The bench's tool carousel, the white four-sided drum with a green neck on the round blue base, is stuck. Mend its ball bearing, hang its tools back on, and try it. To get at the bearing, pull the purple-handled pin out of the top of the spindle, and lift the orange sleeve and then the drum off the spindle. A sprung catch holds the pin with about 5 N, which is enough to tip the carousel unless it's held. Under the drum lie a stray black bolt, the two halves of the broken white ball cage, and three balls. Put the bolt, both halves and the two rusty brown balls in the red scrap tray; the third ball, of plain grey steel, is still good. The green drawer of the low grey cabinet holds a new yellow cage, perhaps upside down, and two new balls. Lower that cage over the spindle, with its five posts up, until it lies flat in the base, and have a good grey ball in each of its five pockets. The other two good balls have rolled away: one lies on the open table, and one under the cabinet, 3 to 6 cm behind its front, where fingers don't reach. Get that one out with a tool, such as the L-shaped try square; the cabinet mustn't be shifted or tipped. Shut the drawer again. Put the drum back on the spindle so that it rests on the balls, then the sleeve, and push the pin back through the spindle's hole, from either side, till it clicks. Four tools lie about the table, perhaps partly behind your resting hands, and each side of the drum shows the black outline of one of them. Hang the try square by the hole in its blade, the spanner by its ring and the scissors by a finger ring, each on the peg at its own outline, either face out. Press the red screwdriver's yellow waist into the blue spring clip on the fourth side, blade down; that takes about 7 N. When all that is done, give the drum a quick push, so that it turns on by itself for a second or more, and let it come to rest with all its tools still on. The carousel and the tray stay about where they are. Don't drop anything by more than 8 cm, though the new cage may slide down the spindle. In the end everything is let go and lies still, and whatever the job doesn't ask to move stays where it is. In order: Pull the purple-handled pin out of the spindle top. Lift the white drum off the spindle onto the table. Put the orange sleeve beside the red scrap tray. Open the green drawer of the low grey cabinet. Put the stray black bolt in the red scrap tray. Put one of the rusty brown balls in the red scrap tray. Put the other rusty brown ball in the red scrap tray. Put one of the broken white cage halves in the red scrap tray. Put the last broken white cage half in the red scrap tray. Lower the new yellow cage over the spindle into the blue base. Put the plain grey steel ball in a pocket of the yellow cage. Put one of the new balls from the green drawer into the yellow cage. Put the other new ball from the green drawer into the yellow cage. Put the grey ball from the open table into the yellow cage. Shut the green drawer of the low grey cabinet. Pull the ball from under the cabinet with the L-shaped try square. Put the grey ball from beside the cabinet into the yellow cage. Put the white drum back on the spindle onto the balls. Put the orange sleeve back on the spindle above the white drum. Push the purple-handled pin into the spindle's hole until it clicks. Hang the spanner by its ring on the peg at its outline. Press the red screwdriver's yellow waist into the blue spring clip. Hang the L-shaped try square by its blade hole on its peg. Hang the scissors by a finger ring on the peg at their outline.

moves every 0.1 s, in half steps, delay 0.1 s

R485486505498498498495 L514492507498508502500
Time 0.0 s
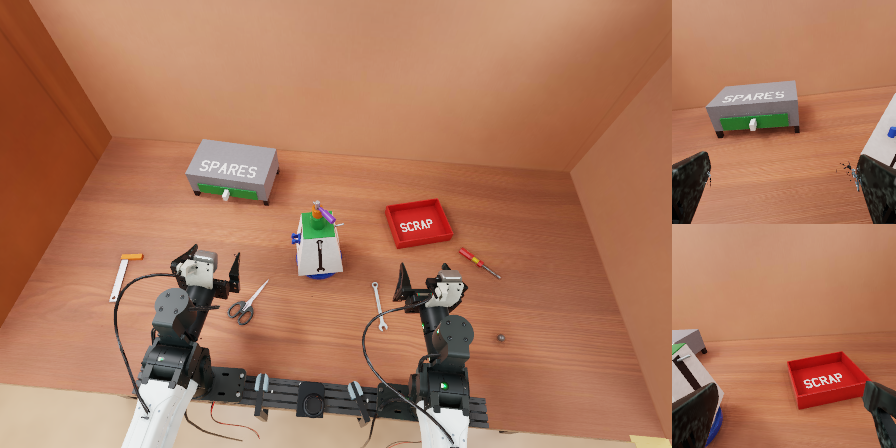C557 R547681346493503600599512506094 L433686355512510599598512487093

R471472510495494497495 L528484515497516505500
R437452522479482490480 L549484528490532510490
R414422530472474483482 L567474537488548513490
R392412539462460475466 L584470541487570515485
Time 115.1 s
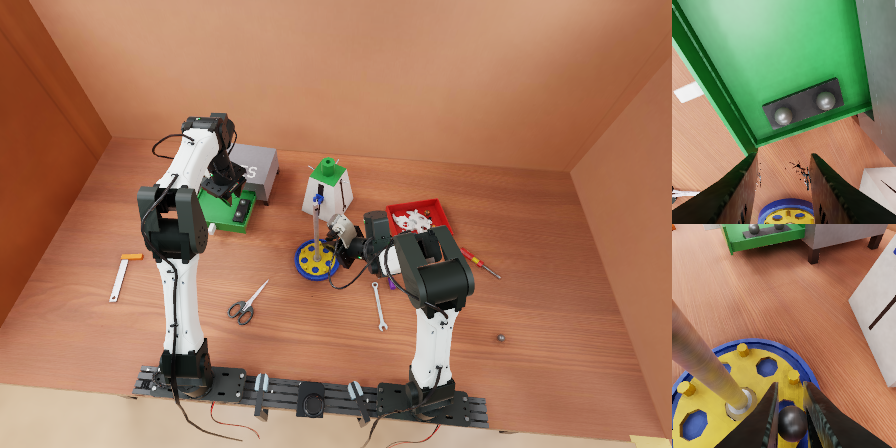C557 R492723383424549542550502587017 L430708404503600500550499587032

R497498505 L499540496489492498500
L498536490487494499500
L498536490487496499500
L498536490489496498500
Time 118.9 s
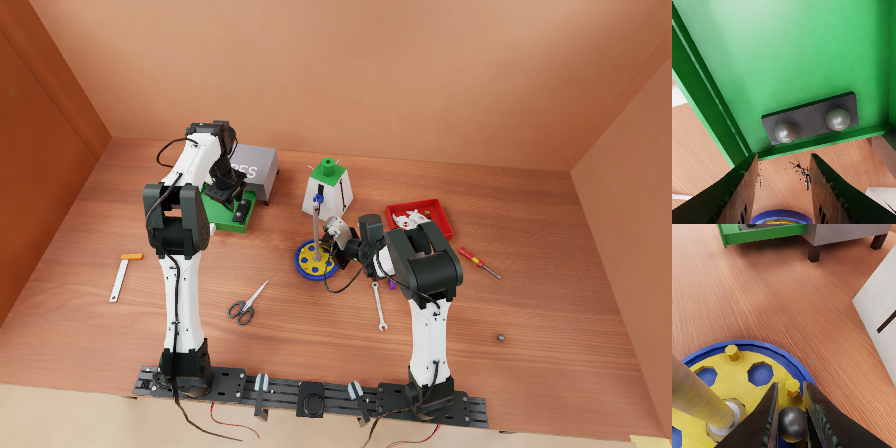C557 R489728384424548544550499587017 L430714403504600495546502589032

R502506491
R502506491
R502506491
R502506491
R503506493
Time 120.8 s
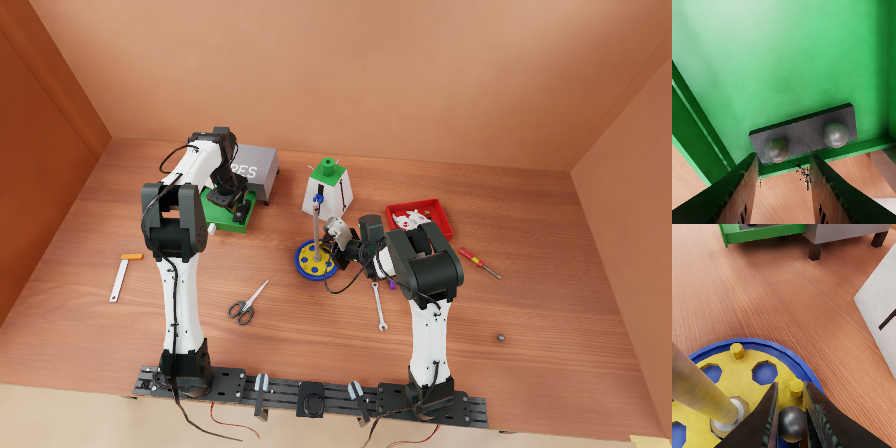C557 R490728384424548544550500586017 L430718405505600502546496589032

R502504498 L506546478486500501500
R502504498 L506546478486500501500
R502504498 L506540482488500501500
R502504498 L506526489492500502500
R502504498 L503508497
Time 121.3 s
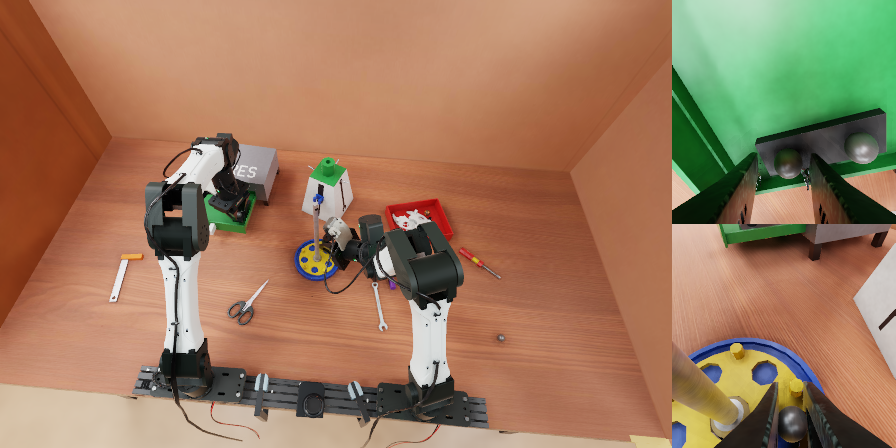C557 R490728384424548544550500586017 L430723402504600496546501589032

R502504498
R502504498
R502504498500500498514 L502502500500500500476
R502504498500500498511 L502502500500500500476
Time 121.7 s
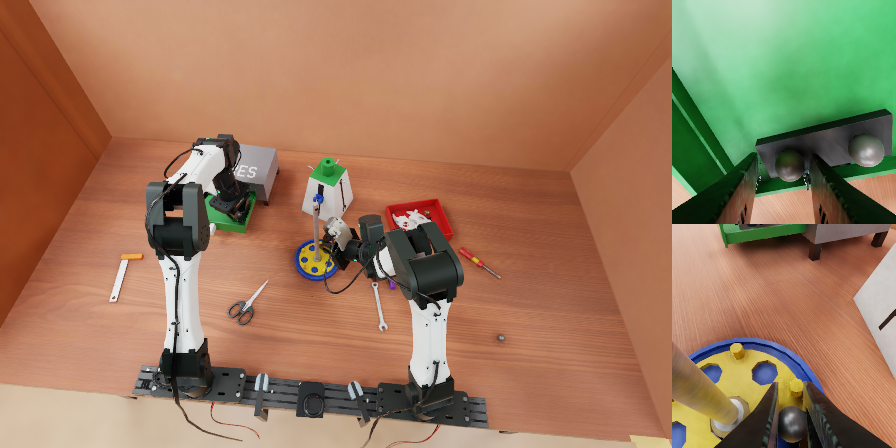C557 R490728384424548544550500586018 L431724402505600496545502589025

R502504498500500498508 L502502498500500500490
R497494507 L499502496498500500493
R497494507 L499502496498500500493
R497494507 L500502498500500500493
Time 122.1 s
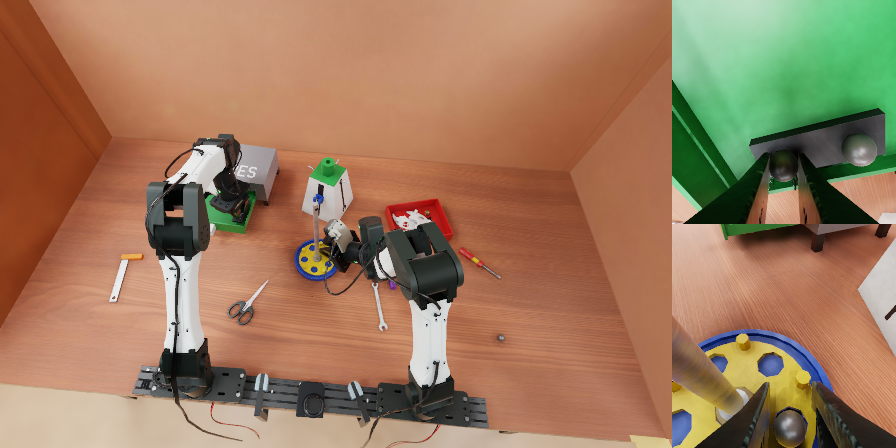C557 R490729382425550543550502586027 L431724403505600496545501589017

R496466511507498503500 L500466510506500499490
R496436517511500504500 L499432516512500499490
R496422517511500504500 L501412516515504501490
R496410521513500505500 L504400518521508504490
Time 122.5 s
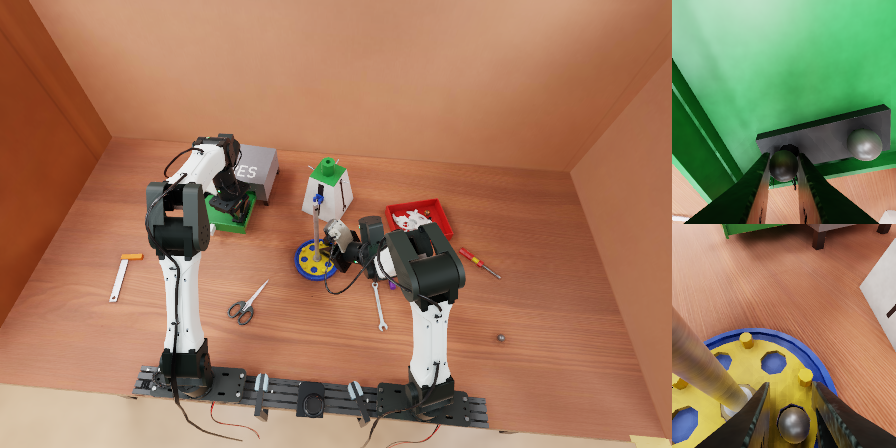C557 R490728382425551542551503586027 L431722402505600494545503589017

R508424510511504504500 L524406489526520507490
R523440501507506503500 L543414462529530510490
R541444499507512503500 L567420431536546517490
R556444502507516503500 L579430418543558521490
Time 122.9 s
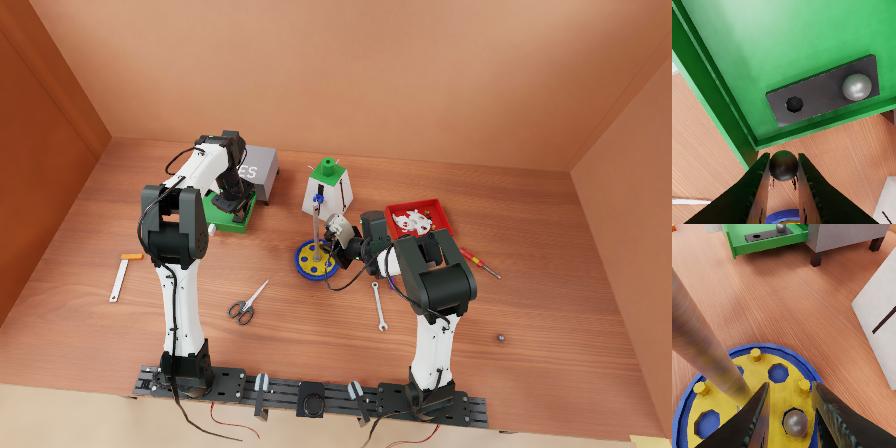C557 R492721380426551543551502586027 L437715396502600501554498584017

R592432509509530504500 L585436408551568526490
R618422508509540504500 L582438407558574531490
R634426506507544505500 L580444407562576532490
R636430506507542505500 L577448408564574533490
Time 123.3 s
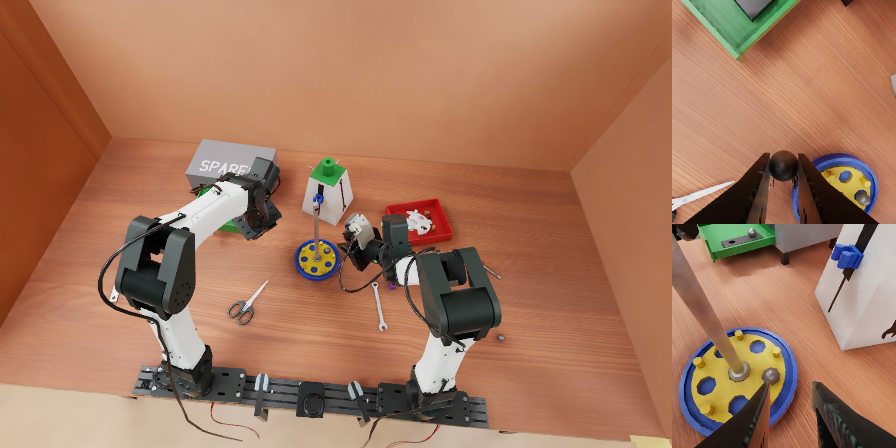C557 R507714378433551554564501577027 L455710380498596528581485556017

R608448508507532505500 L579452412569570534490
R579458508507520505500 L584454415571568534490
R542470507507510503500 L585470429568558532490
R519474504507504503500 L582486444564548529490
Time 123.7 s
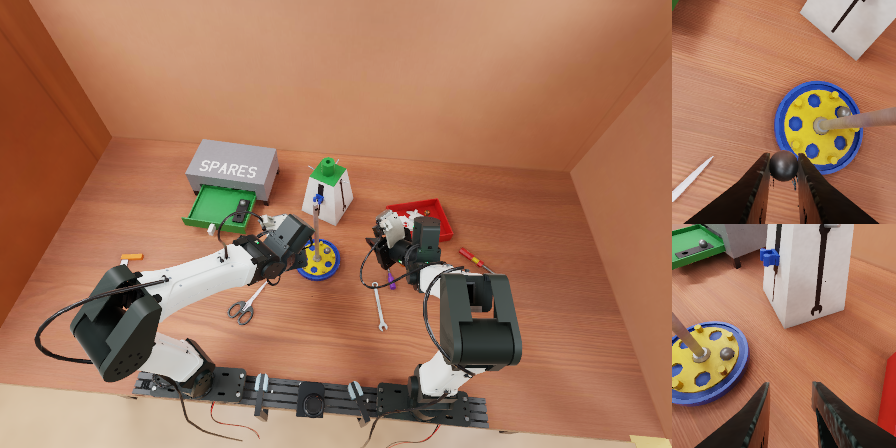C557 R524709379444550566576501564027 L474707362508580559598483509017

R505474503507500503500 L566498482554532525490
R505474505507498503500 L554504513546522523490
R505474505507498503500 L532518544537516521490
R506472507509498504500 L515524562532514518490
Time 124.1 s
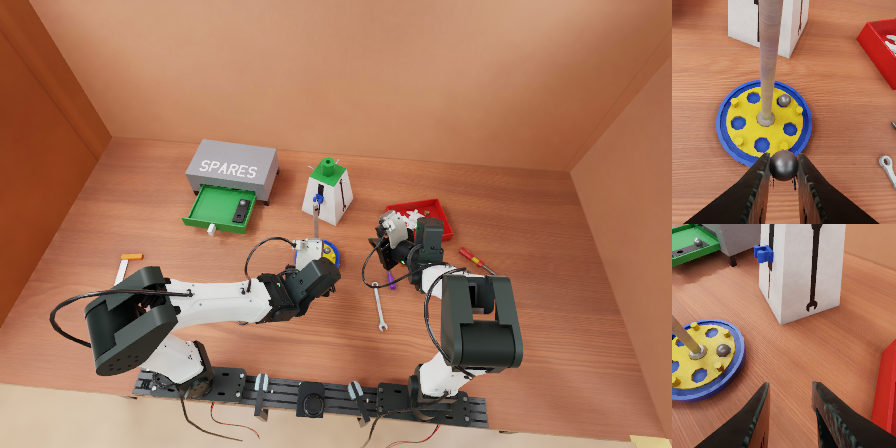C557 R525709379445551566577502564027 L490709358519563576598490484017

R504474507509498502500 L506522556524514517490
R499482506507498503500 L498520549518510519490
R499486506 L502516540515510513490
R501490506 L506516538512510510490
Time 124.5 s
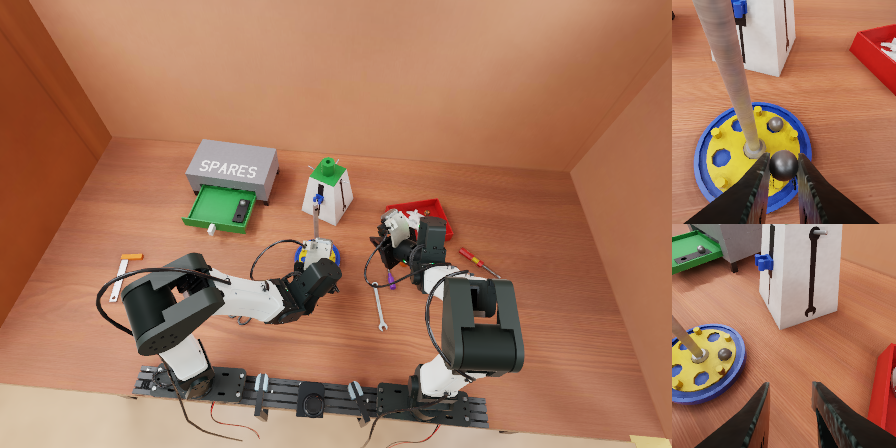C557 R525707379443549567577502564027 L494714366522553582597496477017

R501492506 L505522532510510508490
R501492506 L506524529508508507490
R501494504 L504528520505506505490
R501494504 L501526514505504505490
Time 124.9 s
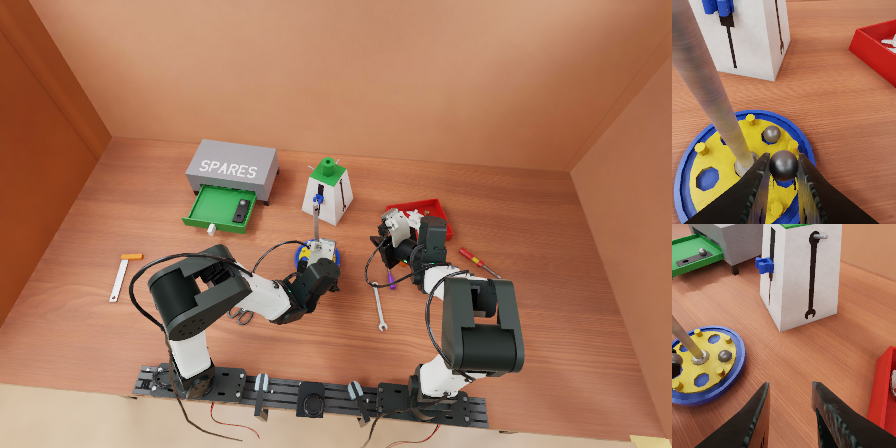C557 R525706379443548567577501564027 L495719370524550583596499473017

R501496504 L498512511
R501496504 L498500511
R501496504 L501488512
R501498504 L501486512
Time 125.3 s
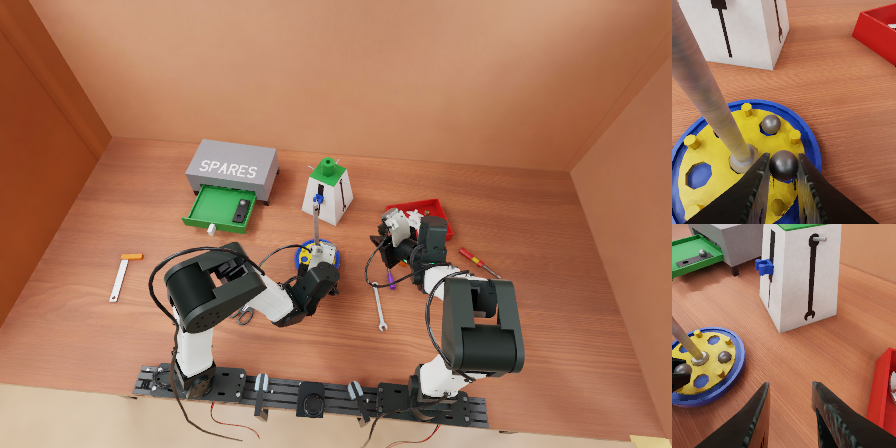C557 R525706379443547567577501564027 L495724370524551583596501472017

L501486512
L501486512
L500488510
L500488510
